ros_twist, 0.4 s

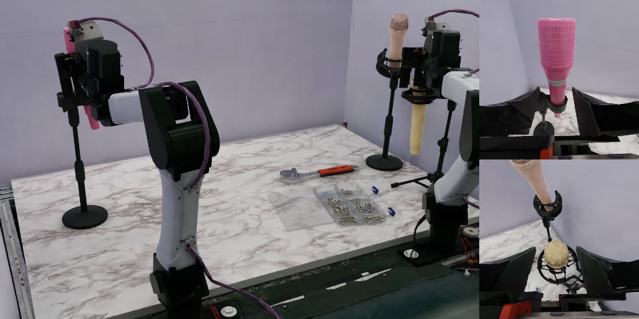R 296 -466 307, 87 -48 -8, -48 -88 1, 84. L 472 361 364, 98 7 19, 5 -99 11, 68. Camera -772 567 671, 83 -40 -39, -43 -90 0

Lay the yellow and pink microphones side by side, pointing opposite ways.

right_twist: {linear: {x: 0.000, y: 0.000, z: 0.001}, angular: {x: 0.00, y: 0.00, z: 0.00}}
right_gripper: {position: 0.084}
left_twist: {linear: {x: 0.001, y: 0.001, z: -0.001}, angular: {x: 0.01, y: 0.00, z: -0.02}}
left_gripper: {position: 0.069}
